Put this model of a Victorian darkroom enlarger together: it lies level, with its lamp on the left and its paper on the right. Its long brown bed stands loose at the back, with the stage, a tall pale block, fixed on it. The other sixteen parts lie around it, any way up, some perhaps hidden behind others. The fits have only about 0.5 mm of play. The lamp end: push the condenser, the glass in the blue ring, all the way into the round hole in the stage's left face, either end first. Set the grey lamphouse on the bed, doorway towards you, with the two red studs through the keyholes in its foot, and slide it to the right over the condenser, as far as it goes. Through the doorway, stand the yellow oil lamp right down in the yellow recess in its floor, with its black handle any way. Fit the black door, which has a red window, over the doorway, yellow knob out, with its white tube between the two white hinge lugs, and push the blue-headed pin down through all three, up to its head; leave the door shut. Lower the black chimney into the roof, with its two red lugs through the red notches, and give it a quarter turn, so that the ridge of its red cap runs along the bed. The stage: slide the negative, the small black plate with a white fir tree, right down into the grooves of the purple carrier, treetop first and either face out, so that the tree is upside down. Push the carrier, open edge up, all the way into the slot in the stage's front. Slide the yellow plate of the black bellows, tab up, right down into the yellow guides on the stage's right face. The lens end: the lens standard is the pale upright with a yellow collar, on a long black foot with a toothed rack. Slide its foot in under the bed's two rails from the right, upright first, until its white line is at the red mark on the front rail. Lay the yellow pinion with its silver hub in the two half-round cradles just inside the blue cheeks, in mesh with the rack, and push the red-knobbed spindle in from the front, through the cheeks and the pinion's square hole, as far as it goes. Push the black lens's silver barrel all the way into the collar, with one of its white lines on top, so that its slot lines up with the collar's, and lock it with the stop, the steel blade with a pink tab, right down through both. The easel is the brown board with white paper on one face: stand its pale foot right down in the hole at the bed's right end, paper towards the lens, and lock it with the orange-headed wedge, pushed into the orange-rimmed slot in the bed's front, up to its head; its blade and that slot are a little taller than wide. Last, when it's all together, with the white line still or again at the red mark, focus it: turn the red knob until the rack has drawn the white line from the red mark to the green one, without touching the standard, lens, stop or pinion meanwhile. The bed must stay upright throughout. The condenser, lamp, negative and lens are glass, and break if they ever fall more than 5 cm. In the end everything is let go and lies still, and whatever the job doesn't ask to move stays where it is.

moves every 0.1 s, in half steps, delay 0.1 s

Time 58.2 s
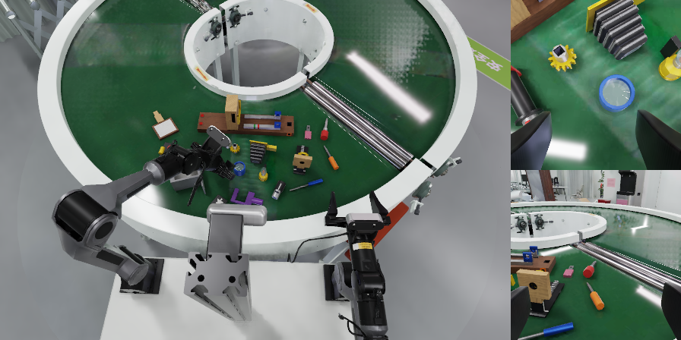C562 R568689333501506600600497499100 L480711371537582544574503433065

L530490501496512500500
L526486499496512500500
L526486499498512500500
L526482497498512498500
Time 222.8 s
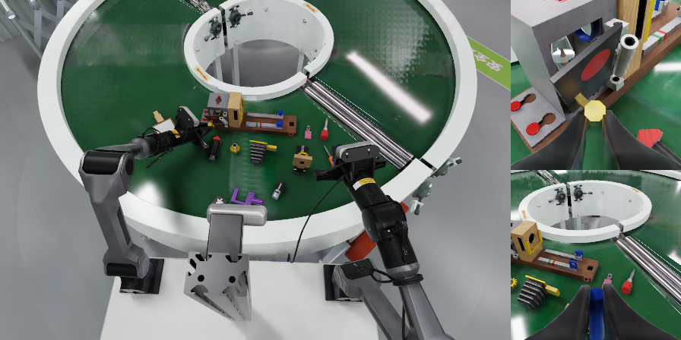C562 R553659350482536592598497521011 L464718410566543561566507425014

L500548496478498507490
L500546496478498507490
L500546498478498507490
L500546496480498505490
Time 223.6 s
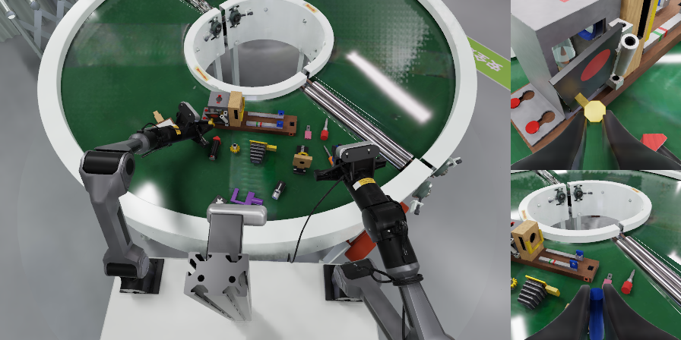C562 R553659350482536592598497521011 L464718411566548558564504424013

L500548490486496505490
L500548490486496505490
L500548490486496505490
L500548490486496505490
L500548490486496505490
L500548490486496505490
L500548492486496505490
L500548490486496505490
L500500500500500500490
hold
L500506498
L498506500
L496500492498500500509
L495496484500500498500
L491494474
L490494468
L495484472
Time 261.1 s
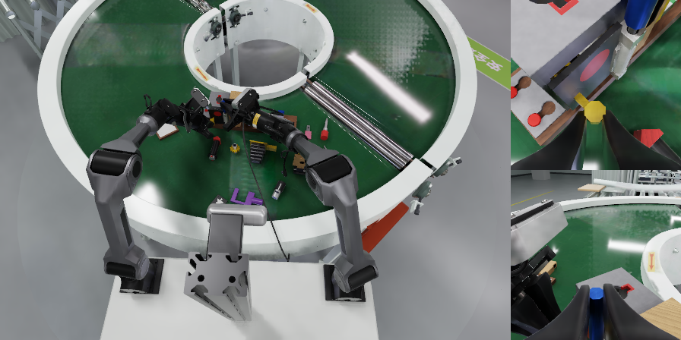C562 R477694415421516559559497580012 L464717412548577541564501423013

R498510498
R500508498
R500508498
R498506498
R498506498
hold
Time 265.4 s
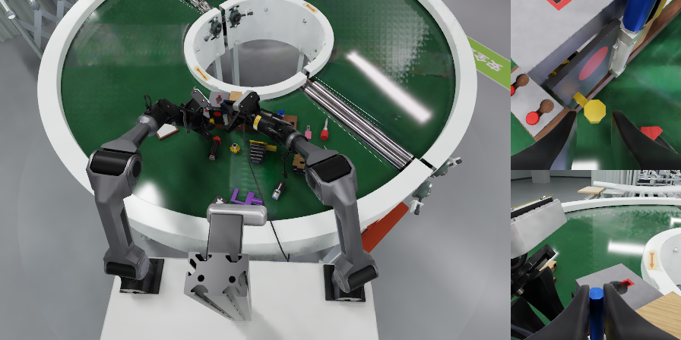C562 R477695415421514559560498580012 L464718412548578540563501422027

R496504498
R496504498
R496504498
R498504500
hold
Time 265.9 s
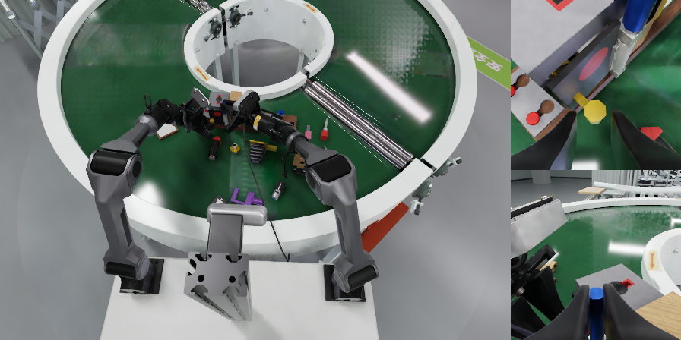C562 R477695415421514559560498580012 L464718412548578540563501423027

hold
R500498500500500500490
R498492498
R498492498
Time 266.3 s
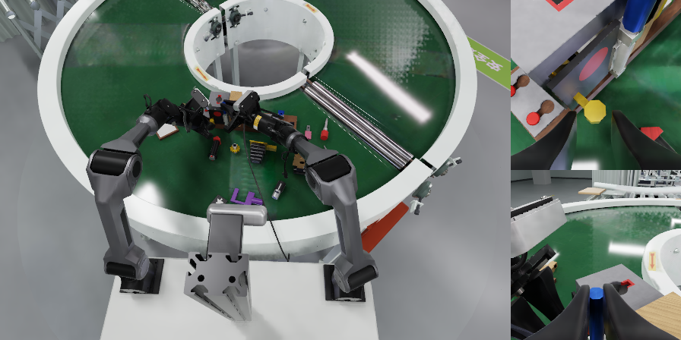C562 R477695415421514559559498580011 L464718412548578540563501423027

R498494498
R498494498502500500516
R500494498502500500516
R498492498502500500511
R500482500
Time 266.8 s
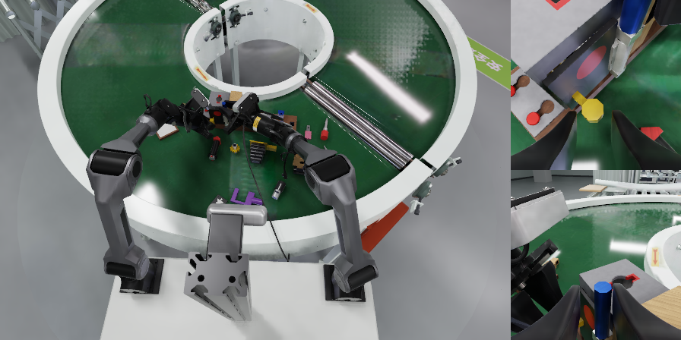C562 R476697414420515558559499581026 L464718412548578540563501423027

R504478504
R502478504
R502480504
R502480504
R502484504
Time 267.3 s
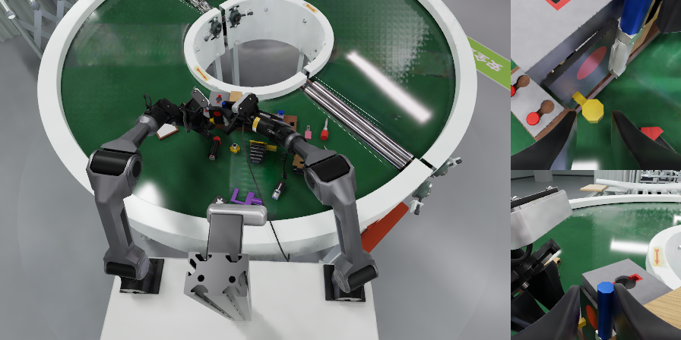C562 R476696414420515558559498581026 L464718412548578540563501422027

R502490502
R502496502
hold
hold
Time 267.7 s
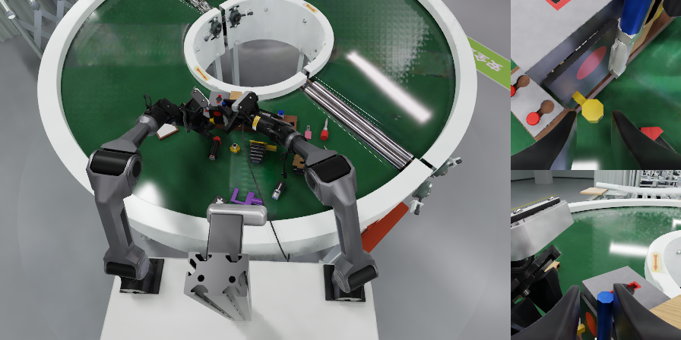C562 R476695414420514558559497581026 L464718412548578540563501423027

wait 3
R500490500
R498480496
R508476490
R515478483
R517490483
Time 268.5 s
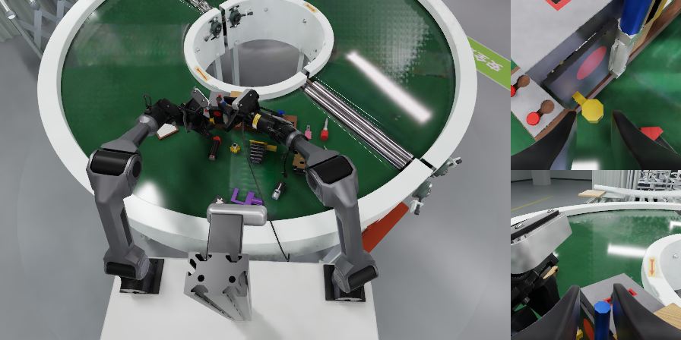C562 R477691414421513560560496580026 L464718412548578540563501423027

R517500483
R515504483
R511504481
R511502483
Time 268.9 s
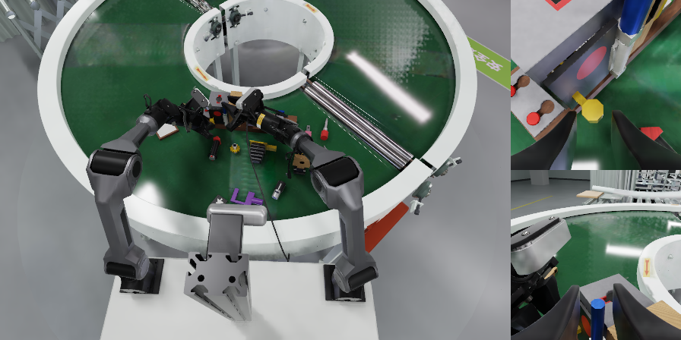C562 R480689412421513560560496580026 L464718412548578540563501423027

R511504483
R509504484
R505508486
R502510490
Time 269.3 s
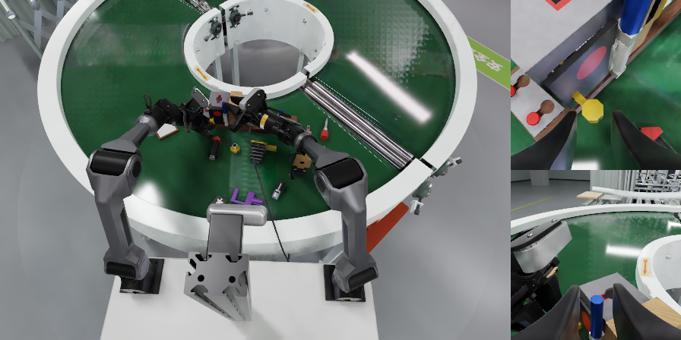C562 R482687411421513560560496580026 L464718412548578540563501423027

R498512492
R498512492
R498512492
R498512492
R498510494
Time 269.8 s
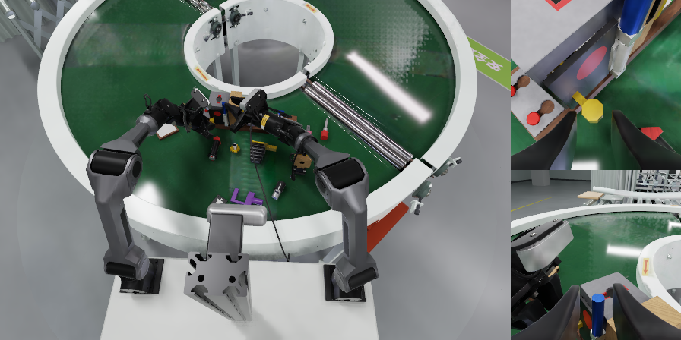C562 R482688410421513560560496580026 L464718412548578540563501423027

R498506496
R500504498
R500504500
hold
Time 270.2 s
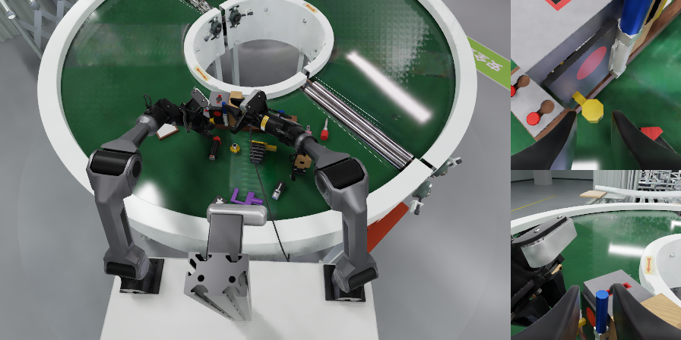C562 R482688410420513559559497581026 L464718412548578540563501423027

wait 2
L492490494
L483480487498500502500
L471462475
L462454462
L462446454496494500500
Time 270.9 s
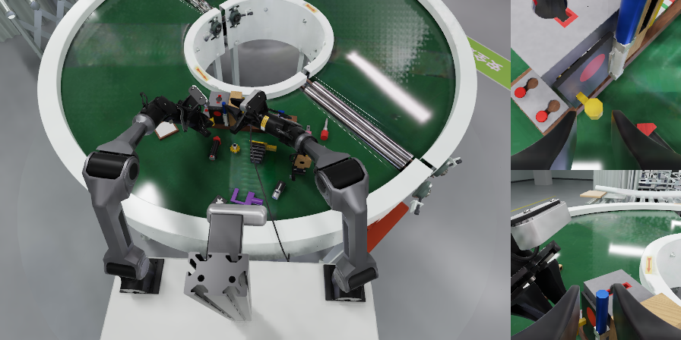C562 R482688410420513559559497581026 L462712411548577542563503422027

L468444451496490500500
L476452455496488500500
R498490500498502498500 L478456449498484500500
R498478500498504500500 L475460443500478500500
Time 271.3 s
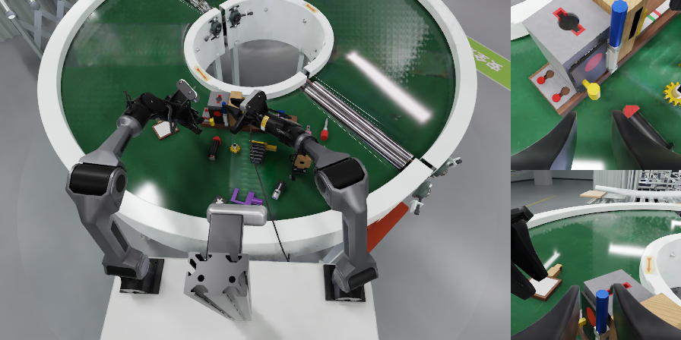C562 R482688409420514559559497581026 L457699405546576546567505426027

R498468502498506500500 L477464445502476498500
R494454502496512502500 L476462449506474498500
R492448502494518504500 L474464451510472496500
R494448504492522504500 L472468453510472496500
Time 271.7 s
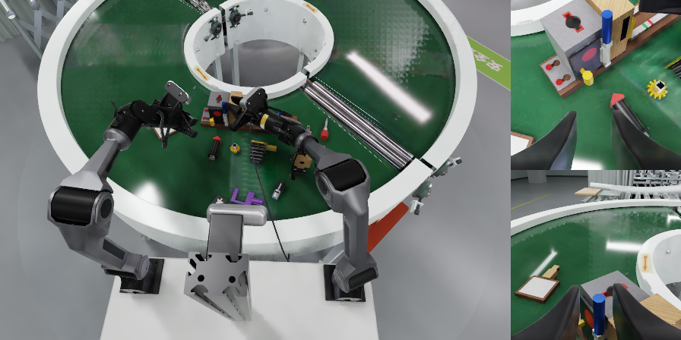C562 R483686410423516562562500578026 L454688394541574554576506435027

R494454504488524505500 L472468453512472493500
R496458506484526507500 L472470453512474493500
R500464508482526507500 L472472455514474493500
R502470506482524507505 L472474455514476491500
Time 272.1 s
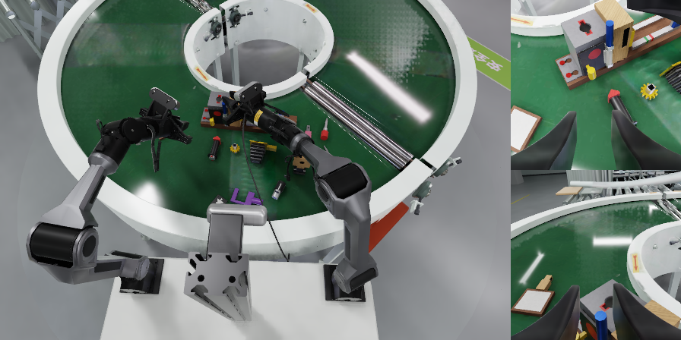C562 R482681411431519570572507569026 L450678383536567565585507447027

R502476502482524505505 L470474455516476491500
R500478500482522505500 L472478459516478491500
R500482496480522505500 L474480459518478489500
R500486494480520505500 L474482457519480487500
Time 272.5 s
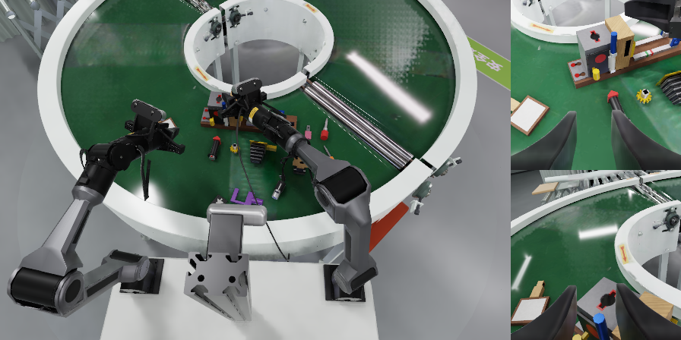C562 R482679412441525576580517557030 L446669372532558575591505458027

R500490492480520505500 L476484461520482489500
R497496488476520503500 L478484459520484489500
R495502484472522503500 L480486459520486489500
R495510476468522504500 L485492473516490491500
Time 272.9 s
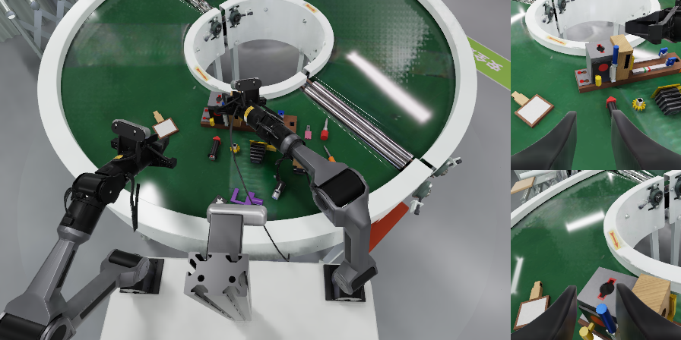C562 R482680411450535579586529542030 L442663359529546584594500467027

R493518472466520502500 L491498488510494496500
R490524466464516500505 L498506508506496502500
R488528463464516500505 L501514524502498506500
R484540457462512496500 L502520532498498510500
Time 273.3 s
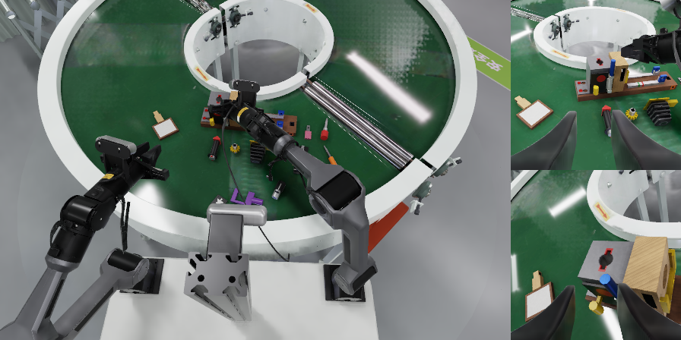C562 R481684406458550575589541522033 L440659351530536588595495470027

R482548455460510494500 L504520534498500510500
R482556451460508494500 L504518534498500510500
R479558447460506494500 L504518534498500510500
R479562445458504492500 L504518532498500508500
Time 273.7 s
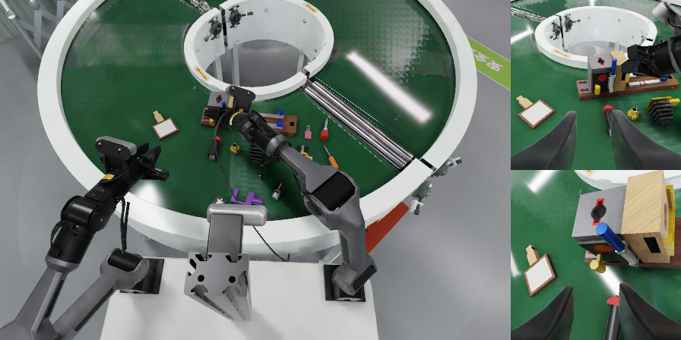C562 R478692398462567564589546504034 L440659352529537588595497470027

R477564443458504492500 L503514524
R477572447457502490500 L501508514
R480572453461500490500 L500504508
R486560465471498489500
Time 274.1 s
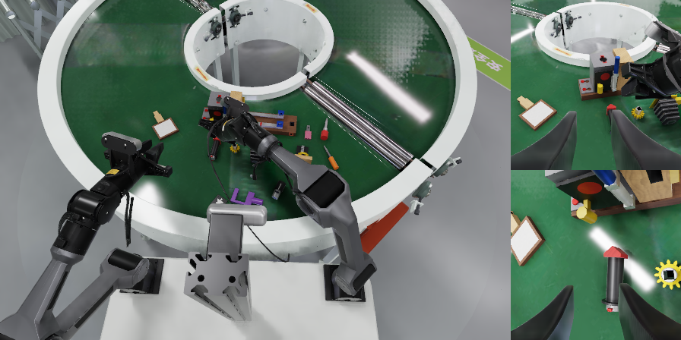C562 R474702389464581546589545489034 L441661355528538588595499470027

R493554478480498491500
R496546490488498491500
R498542496490496490500
R502536498492496490500
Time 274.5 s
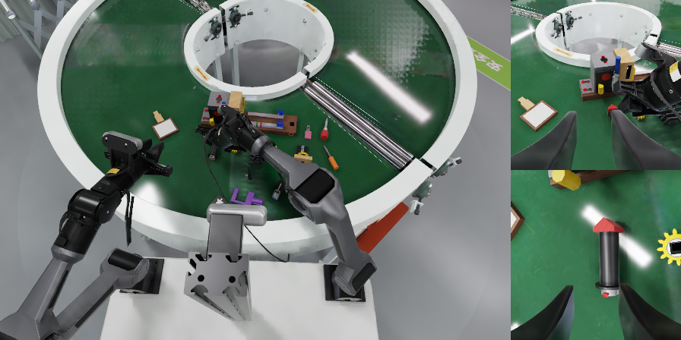C562 R471711386465586536588543482034 L441662355528538588595499470027

R504530498494496490500
R508520498498496490500
R510516500500496490500
R508514502500496490500
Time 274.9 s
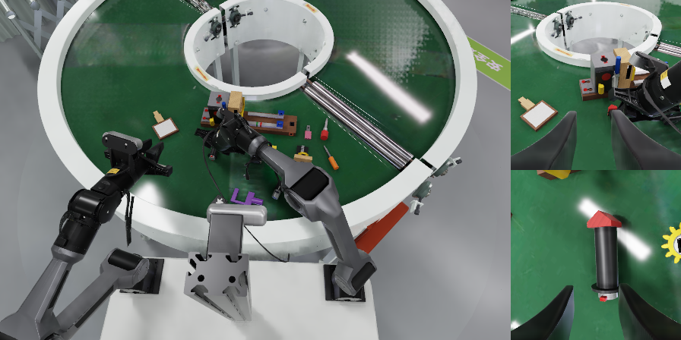C562 R470715386465588533588542480034 L441662355528538588595499470027

R508516506500496490500
R508518506500496492500
R510516504500496492500
R510510502502494492500
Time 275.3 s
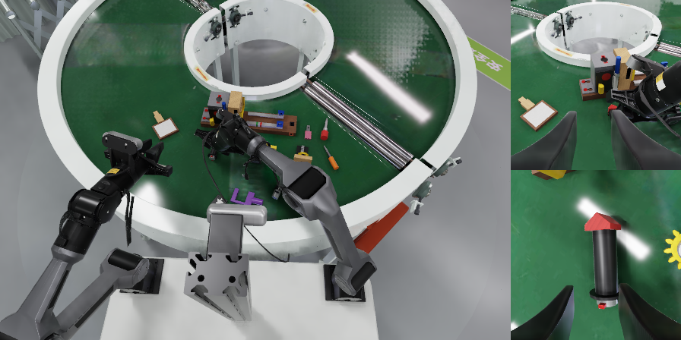C562 R469718387466588532589542480034 L441662355528538588595499470027

R510504502502494492500
R508500502504494492500
R510500500504494492500
R510500500504494492500
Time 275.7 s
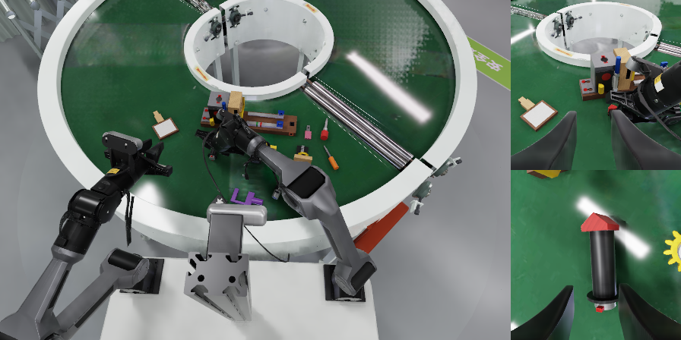C562 R469719387466588532588542479034 L441662355528538588595499470027

R510500500502494492500
R510500500502494492500
R508500500502496494500
R506500500
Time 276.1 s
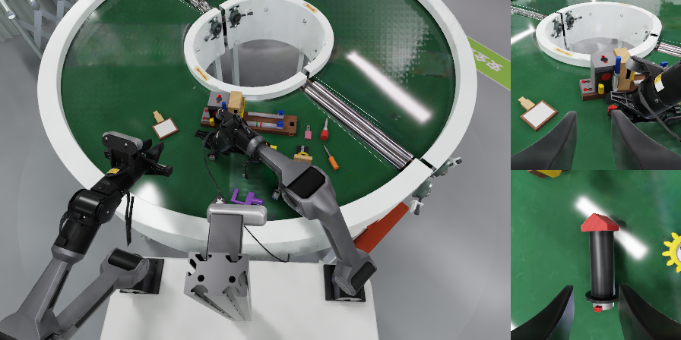C562 R470719387467589532590540481034 L441662355528538588595499470027

R504500500
hold
hold
hold
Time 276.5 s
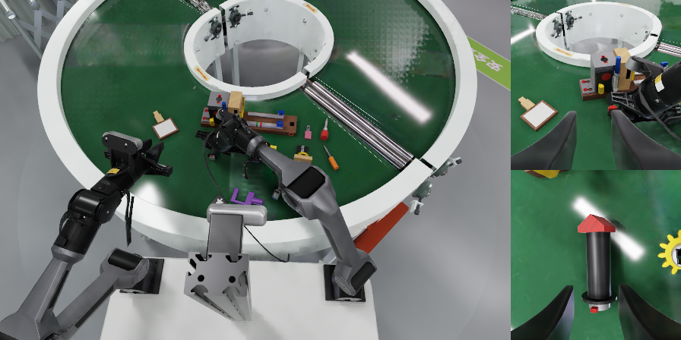C562 R470719387468589532590539482034 L441662355528538588595499470027

hold
R496512504500500498500
R492526508502498496500
R489540513
R485548513
R484532509
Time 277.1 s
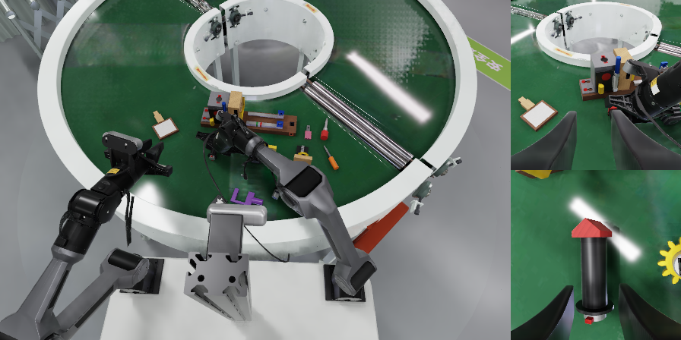C562 R470723388470590532591537482034 L441662355528538588595499470027

R482522507
R480516507
R482510507
R486506503
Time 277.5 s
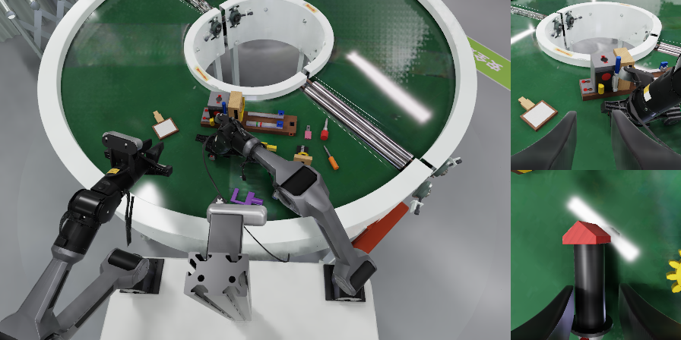C562 R469727390470590531591536483034 L441662355528538588595499470027

R490500502
R490498500
R490498500
R490498500
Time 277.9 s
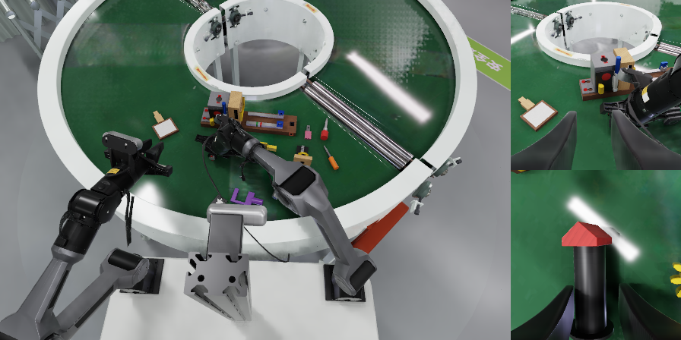C562 R469728390470590531591537483034 L441662355528538588595499470027

R492500500502498502465
R494500500500498502465
R498500500500500500479
R498500500500500500479
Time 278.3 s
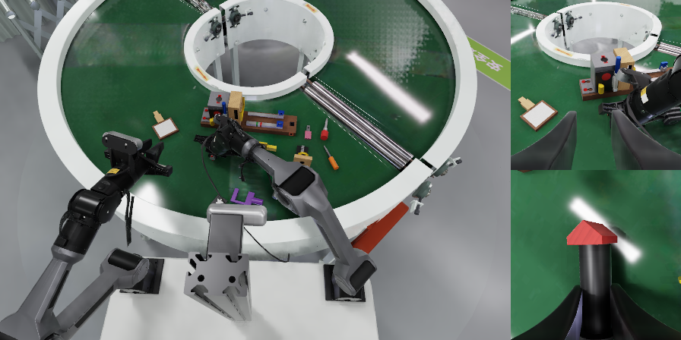C562 R468728390469590532591537484021 L441662355528538588595499470027

R500500500500500500479
R500490500
R502480498
R502468498
R504460498
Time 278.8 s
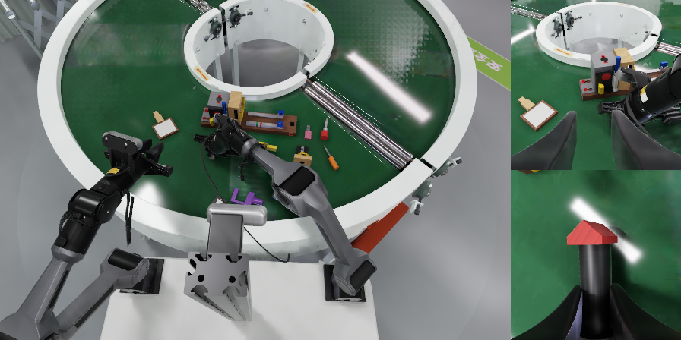C562 R467727390469590532591537484021 L441662355528538588595499470027

R502464498
R502472498
R504480500
R504484498
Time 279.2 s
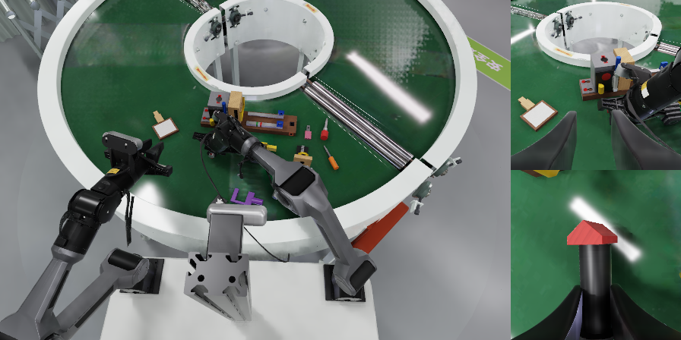C562 R467724390469590532592537484021 L441662355528538588595499470027

R504484500
R502488500
R502494500
hold
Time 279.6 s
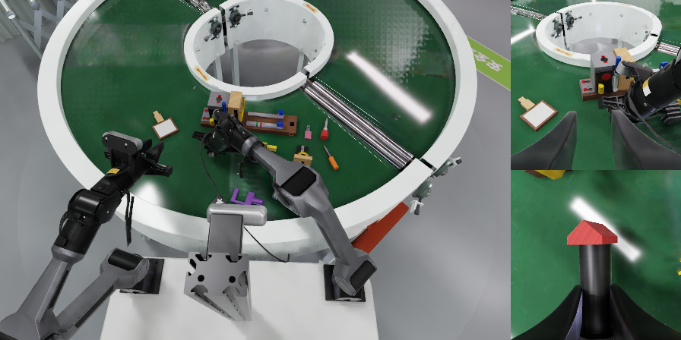C562 R467723390469590532591537484021 L441662355528538588595499470027

hold
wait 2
R502496496502500498490
R504492492504498496490
R503488488504498494490
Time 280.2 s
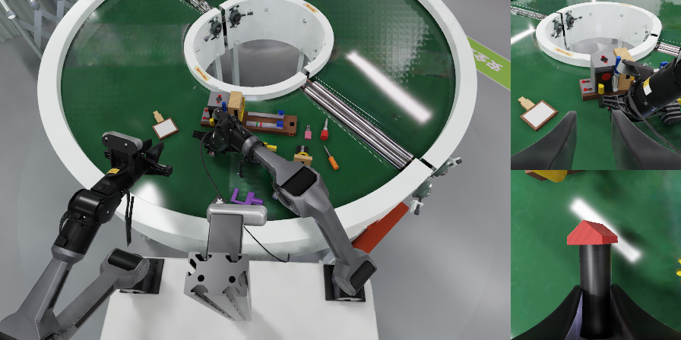C562 R468722390469589533592537484021 L441662355528538588595499470027

R503490486506496492490
R507490486508496490490
R511490485509494486490
R513490485511494485490
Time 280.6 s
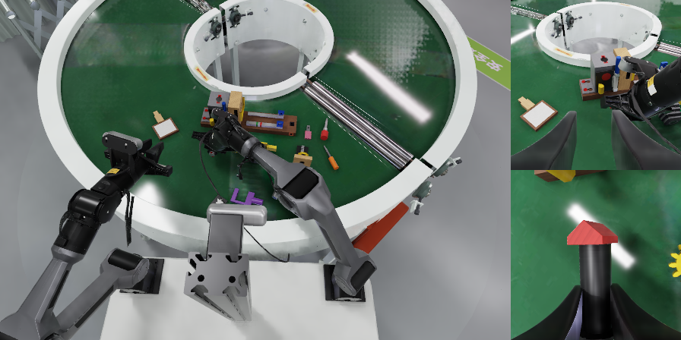C562 R469719388472589536593534487021 L441662355528538588595499470027

R515490487511492483490
R517490487513492483490
R520488489515490481490
R522488491515490481490
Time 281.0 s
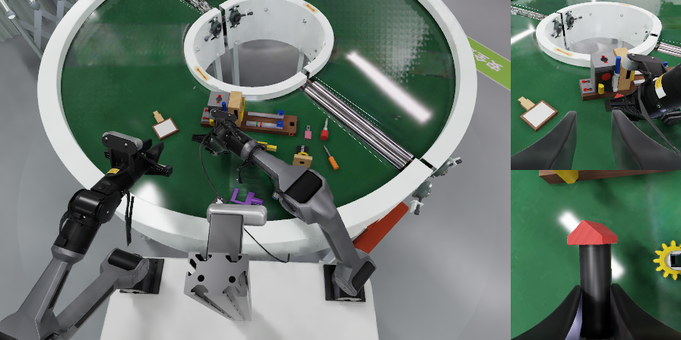C562 R471715386478588541596527493021 L441662355528538588595499470027

R522488493517490481490
R522488495517490479490
R522488495517488479490
R522488497517488479490
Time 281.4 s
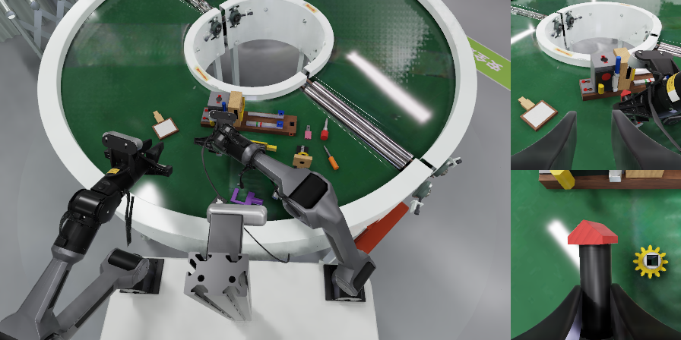C562 R475711385484586547598518501021 L441662355528538588595499470027

R524490497517488479490
R524492497517488479490
R522490497517488479490
R522490499517486477490
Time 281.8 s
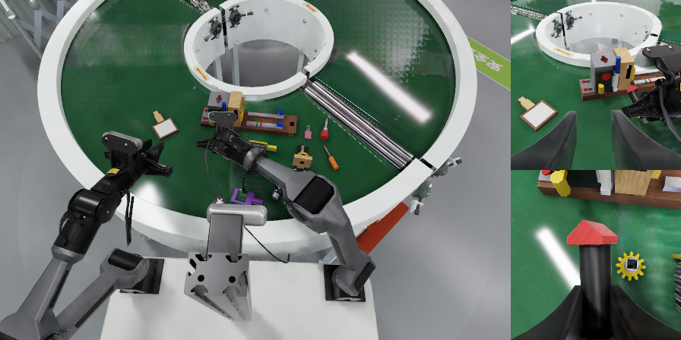C562 R478707384488584554599509507021 L441662355528538588595499470027

R522490501519486477490
R524492501519486477490
R524494501519486475490
R524494501517486475490
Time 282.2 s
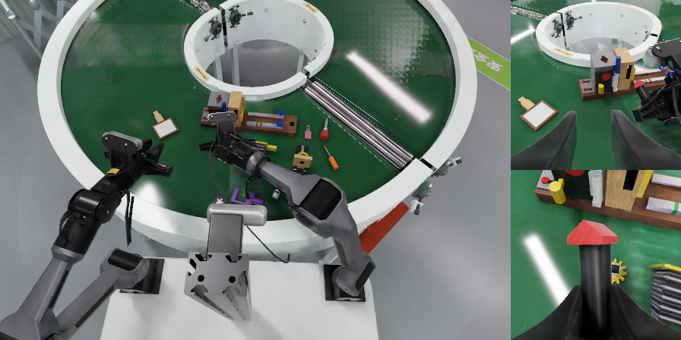C562 R482703383492579560599500514021 L441662355528538588595499470027

R524494501517486475490
R524494501517486475490
R524494503519486475490
R522494503519486473490 L504492496496500496500
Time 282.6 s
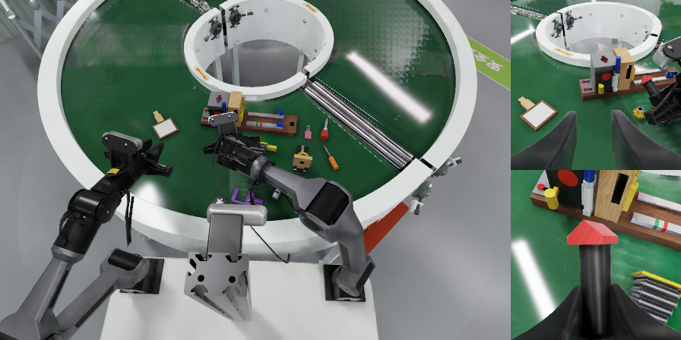C562 R486700382494575566598490520021 L441662355528538588595499470027

R522496503517486473490 L510486492492500492500
R522496503517486473490 L518490501483500485500
R524498503517486473490 L527496511477500479500
R524498503517484471490 L535506522471500473500
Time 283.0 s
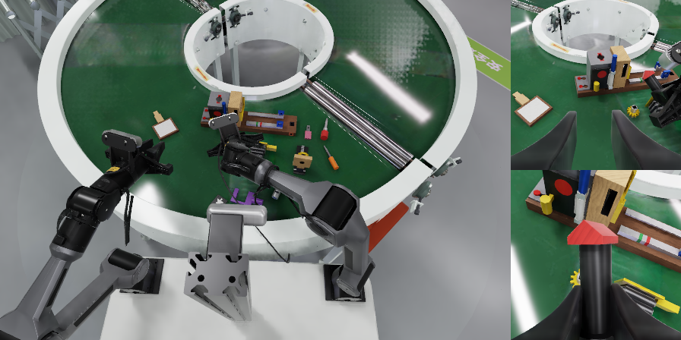C562 R489696382496569572595480525021 L442661355530542586595494470027

R524500503519484471490 L541510528467500470500
R522500503519486469490 L544512534464500468506
R522500503517486469490 L546512536462500468506
R520502503517486471490 L550512536462500466500
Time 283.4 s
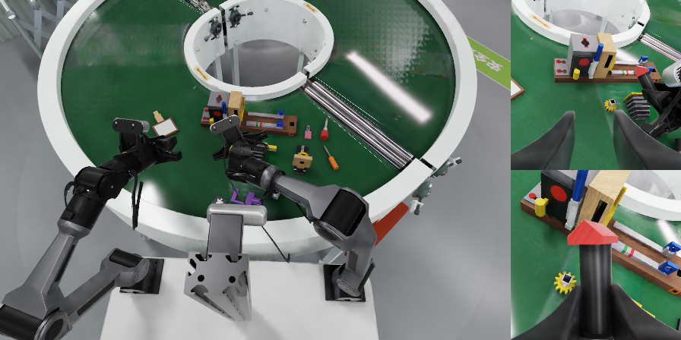C562 R492693381496563577590469530021 L449664361536552577593474474031

R522504503517486471490 L552512536464502466500
R522506503517486469490 L556512533464502464500
R522506505517488469490 L558508531466502464500
R520508505517488469490 L560508531466504464505
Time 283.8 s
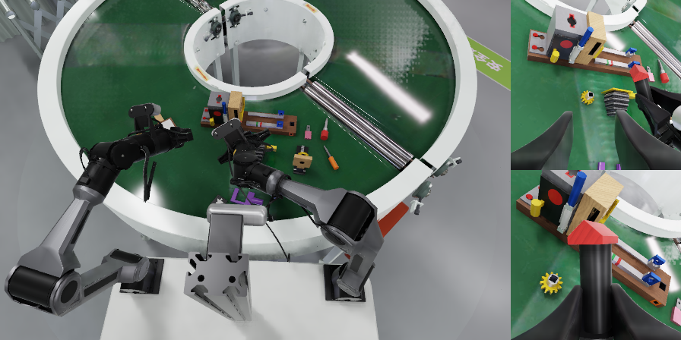C562 R495690380495557582585459534021 L457670369545561565587454483033

R520510505517488469490 L561506529466504462505
R520514505517488471490 L565506527466506460500
R518514505515490473490 L569504525468508457500
R518518507513492473490 L575504520470508455500
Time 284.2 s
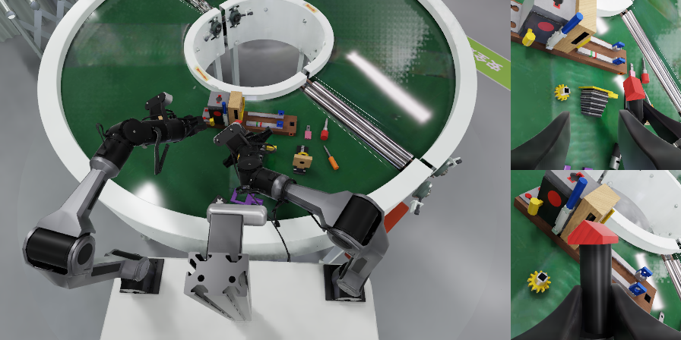C562 R496689380492552585577449538022 L465675378555564554577437495037

R518518509511494475490 L575502512472508457500
R516520509509498480490 L560490499480510467500
R517520511507500482490 L554484491489510471500
R517522513507502484490 L551480484493510474500
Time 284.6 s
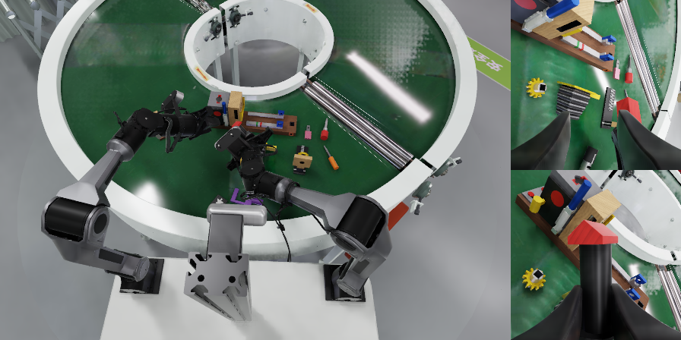C562 R497689379490549587572443540022 L473682384565561545566425507037

R517522515507502484490 L551480480493510476500
R519522515505504484490 L547478478493508478500
R519520515505506484490 L541476476495508478500
R521522515505506484490 L537474472497510482500
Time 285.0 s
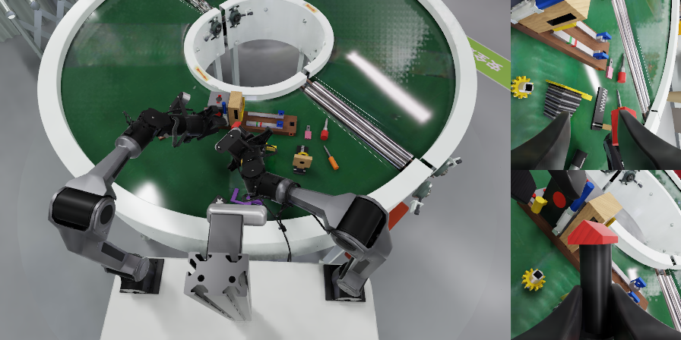C562 R497690379488547587570442541022 L478685387568559544561421510037

R519524515505504484490 L533474468497510484500
R519524515505504484490 L532476466497510486500
R519524515505506484490 L532478466497510486500
R519524515505506484490 L532476464497510486500
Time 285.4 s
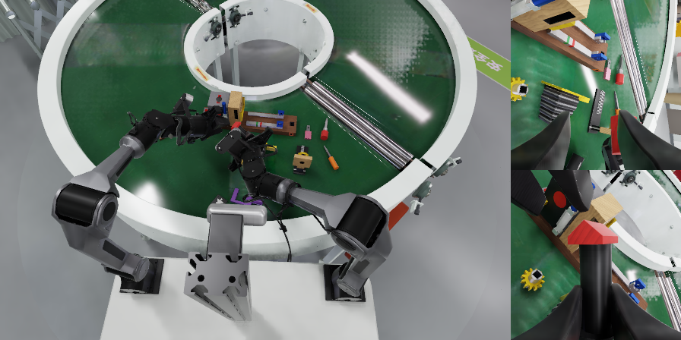C562 R497690380488547587569441541022 L480687388569558544559420511037

R521524515503506484490 L528470465497512486500
R521526515503506484490 L526466465497512486500
R519524513503506484490 L524462463499512486500
R519524513503508484490 L522460463499512486500
